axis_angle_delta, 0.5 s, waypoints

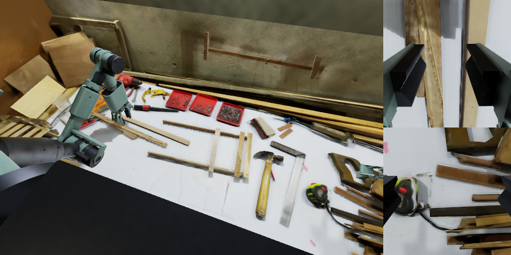R 493 -460 159, 24 0 -97, -5 -100 -2, 75. L 516 511 59, -2 2 -100, 99 -11 -3, 36. Base. Head 20 54. Camera 103 21 744, 55 20 -81, 33 -94 -1

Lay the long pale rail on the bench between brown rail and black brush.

right position: 0.0 0.0 0.0
left position: -1.3 4.8 -2.0; rotation: 0.22 0.93 0.30 2.2; gripper: 3.5
base: 0.0 0.0 0.1
head: -0.1 0.0
